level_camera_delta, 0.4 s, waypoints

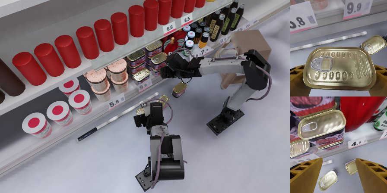R 137 844 682, -25 72 65, 95 7 30, 74. L 4 938 454, -28 72 64, 93 4 36, 93. Camera 1060, 0 86 52, 100 0 0

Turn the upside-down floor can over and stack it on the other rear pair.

R533530487473537503499 L516424499507492500476
